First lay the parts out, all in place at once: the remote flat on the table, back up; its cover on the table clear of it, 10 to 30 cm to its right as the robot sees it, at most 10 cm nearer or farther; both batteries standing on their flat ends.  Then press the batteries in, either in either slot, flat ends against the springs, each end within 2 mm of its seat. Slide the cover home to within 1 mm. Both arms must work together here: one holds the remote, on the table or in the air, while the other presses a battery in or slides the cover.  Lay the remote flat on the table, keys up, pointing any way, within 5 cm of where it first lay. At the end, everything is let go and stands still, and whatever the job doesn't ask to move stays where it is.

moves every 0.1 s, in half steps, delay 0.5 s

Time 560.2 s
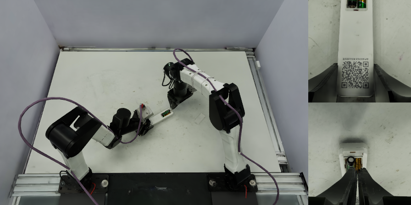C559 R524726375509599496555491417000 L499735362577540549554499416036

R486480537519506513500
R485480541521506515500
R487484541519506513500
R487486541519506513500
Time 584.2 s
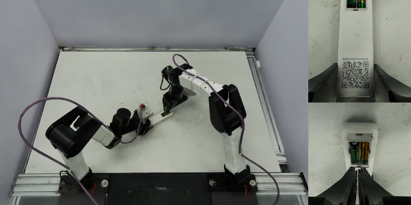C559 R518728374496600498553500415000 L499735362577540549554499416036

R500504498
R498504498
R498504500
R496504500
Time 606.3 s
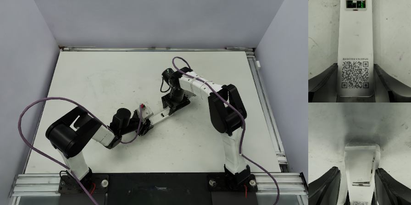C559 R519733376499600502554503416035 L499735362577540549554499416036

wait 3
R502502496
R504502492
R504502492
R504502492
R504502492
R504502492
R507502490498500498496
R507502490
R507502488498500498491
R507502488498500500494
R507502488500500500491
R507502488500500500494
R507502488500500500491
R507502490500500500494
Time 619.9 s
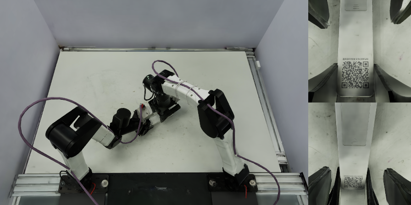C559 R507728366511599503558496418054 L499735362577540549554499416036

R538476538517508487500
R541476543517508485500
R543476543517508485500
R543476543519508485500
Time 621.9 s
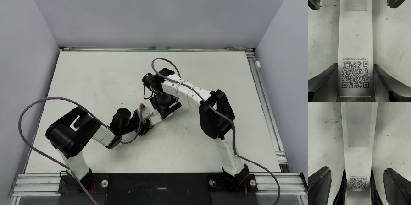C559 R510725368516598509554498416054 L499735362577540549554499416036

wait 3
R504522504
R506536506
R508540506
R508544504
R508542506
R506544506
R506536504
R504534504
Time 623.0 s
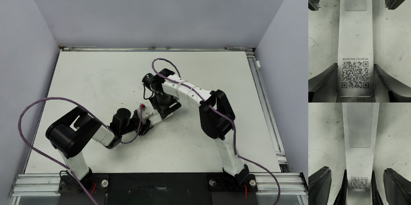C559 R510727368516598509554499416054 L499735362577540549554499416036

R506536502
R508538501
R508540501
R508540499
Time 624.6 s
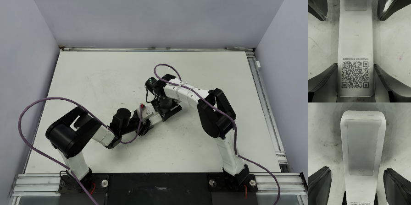C559 R511735370514598510555501416044 L499735362577540549554499416036

R502514498
R502514498
R502514498
R502514498
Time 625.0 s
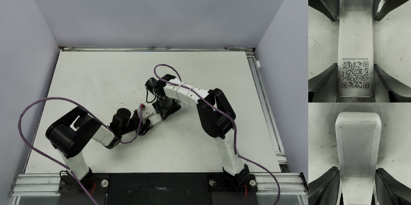C559 R511735370515598509555500417036 L499735362577540549554499416036

R502514498
R502514498
R500514498
R502514498
R502514498
R502514498
R502514498
R502514498
R502514498
R502514498 L500492500500500500522
R502514498 L500482500500502500522
R502514498 L500482500500500500522
R502514498 L498484506
R502514498 L480472499
R502514498 L461460488506498500500
R502484498 L435444482498496496500
R502452498 L421432485493496490500
R492426507506500506490 L435424508489496479500
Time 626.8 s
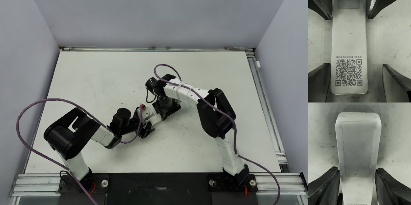C559 R511735370515598509555500417036 L499735360578542547553497415057

R481400513513498515490 L458418523488498471500
R483404511513498515490 L492422528500504472500
R473404518522496525490 L500412538502506470500
R460398528532496536490 L495406546502504468500
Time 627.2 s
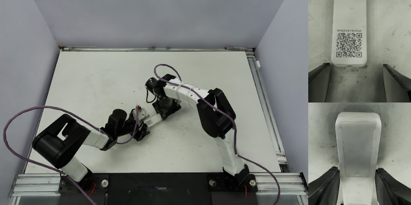C559 R511735370515598509555499417036 L491735356574548546556493417058

R448398537541494547490 L485398555498500466500
R439402546547494551490 L480392561498500464500
R432408554549494555490 L482386563500502464500
R426410559551494555490 L482386565502504464500
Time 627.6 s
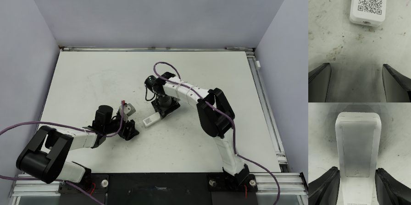C559 R510733371513599509555501417036 L480733354573553542561475425058

R424408561552494557490 L478394561500504466500
R420398563554492560490 L476402557500504466500
R418390565556492562490 L472406556500502468500
R416382569558492564490 L470406556500502468500
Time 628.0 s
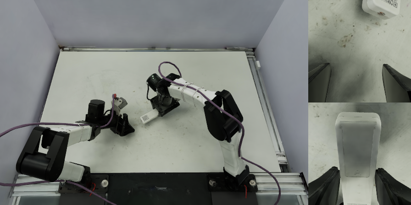C559 R505729374497598522555520419036 L473729356576553536563453438058

R430384558549494553490 L483416553512506475500
R430380558551494553490 L479416553511506477500
R430374558553494555490 L475418551511504477500
R426374557556494560490 L462414560508502474500
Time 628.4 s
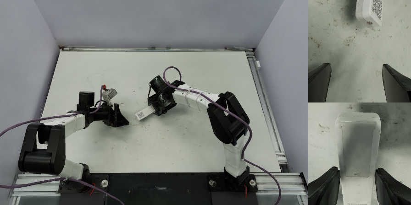C559 R498729378478591535551541425036 L468723360581550532559435452058

R439376548547496551490 L470424556519502479500
R435370552551496553490 L471426552517504479500
R432374554551494555490 L471426548515504479500
R428382554552494559490 L458420557509502477500
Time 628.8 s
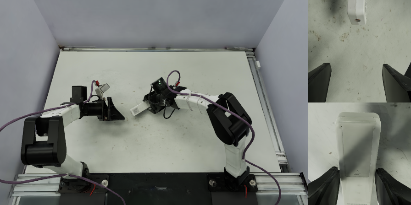C559 R492728384463580547544560433036 L464719362584547527554422467058

R426394553552494561490 L450420561509498477500
R428398554552494561490 L451424553505498476500
R431390552554494564490 L453426549504498476500
R431376550556494568490 L455426549504496476500
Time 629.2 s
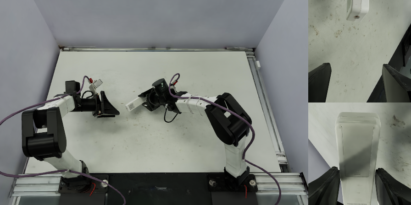C559 R485722389449564557534576444036 L459714365587543524547414481058

R443370539547496557490 L467436544515498481500
R458362529539496547490 L480448533525500488500
R469356518532498538490 L492456528534500494500
R473356516530498534490 L494462534540500499500
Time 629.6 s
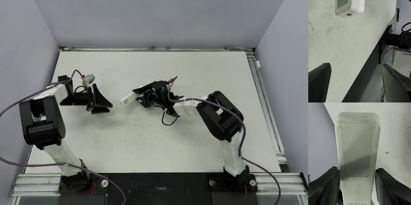C559 R478723395437545564520588458036 L452709370590538521539408498058

R462364524535496542490 L477456553532496494500
R452366531541496549490 L466448566523494489500
R454380529539496547490 L464452564519494489500
R465414518532496538490 L474466557515494491500
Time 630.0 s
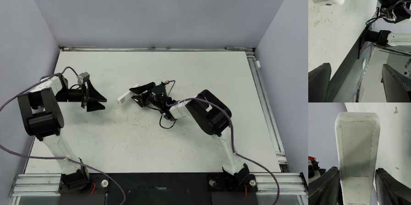C559 R474723398432531567510594467036 L449705371592533518532406510058

R475430510524496532490 L487474545514496493500
R475424508524496530490 L491472550520498495500
R477420509524496530490 L493474554522498497500
R482422505522496527490 L495476548520498497500
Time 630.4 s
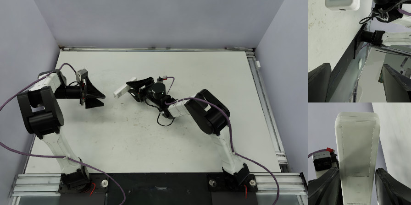C559 R469713403429513569497598479036 L445701377593530520529405509058

R484428503520496525490 L497478544520498499500
R484434503519496523490 L495478544520498499500
R484434503517496521490 L495480544520498499500
R486434501517498521490 L495480544520498499500
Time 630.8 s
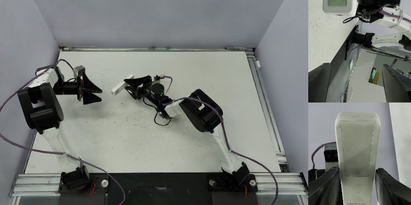C559 R467713405428504569490598484036 L444700380594528520526404514058

R488436499515498519490 L498482536522498499500
R490438497513498517490 L500482530522498499500
R492442496513498515490 L500484526524498500500
R492442496511498515490 L500484526524500500500
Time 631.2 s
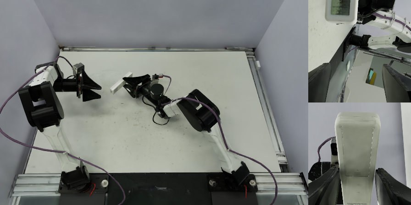C559 R465711406427497568485598488036 L443699383594528520525404515058

R492444496511498515490 L500484526526500500500
R492450496509498513490 L500484526526500500500
R494462494507498508490 L500488524526500502500
R494478494504498504490 L501494518522500503500
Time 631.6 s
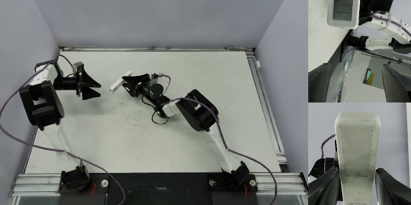C559 R465711406427495568483598489036 L442698385594528520525405517058

R494488494 L501498514518500503500
R496492496 L499496508512500503500
R498492498 L500494502508500502500
R500492500 L500494498
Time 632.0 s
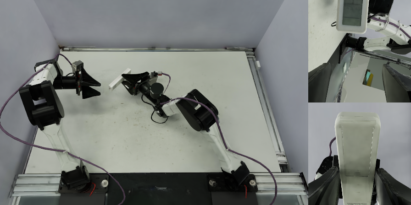C559 R464705407427488568478597494036 L442697386594526522523404514058

R500492500 L500492498
R500492500 L500492496
R500492500 L500492494
R500492500 L500492494
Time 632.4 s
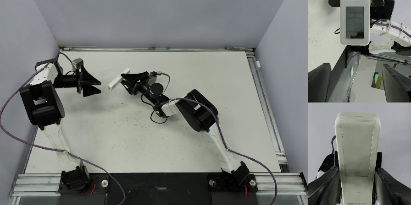C559 R464705406427487567477597494036 L443698388594525524524403507058

R500494500 L500496496
R500494500
R500494500 L500504496
R500494500 L500504496
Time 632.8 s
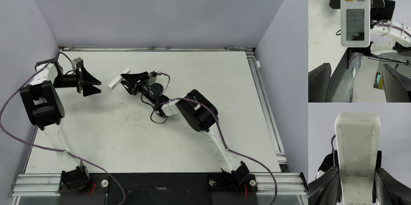C559 R464705406427487567477597494036 L442697388594525524524403506058

R500494500 L500504496
R500494500 L521514509494502498500
R500494500 L541524521494502498500
R500496500 L543526523
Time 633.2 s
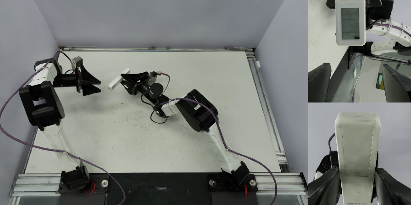C559 R464705406427487567477597494036 L443696388594525524525403505058

L545524525
L534512528
L530508528506498498500
L524504526506498498500
L525502524506500498500
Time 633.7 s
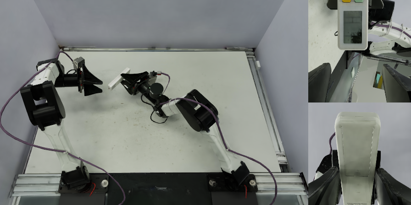C559 R464704406427487567477597494036 L447699389594526521524403509058

L521502519506498496500
L519500515506498496500
L519500513506498496500
L519498515506500498500
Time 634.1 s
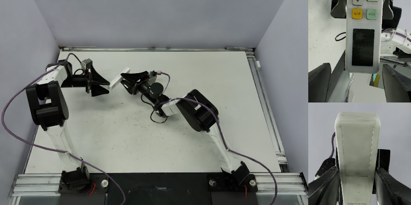C559 R464704406427487567477597494036 L452701391594526521525404510058

L519498515506500498500
L513498513506500498500
L507498508506500498500
L503496508506500498500
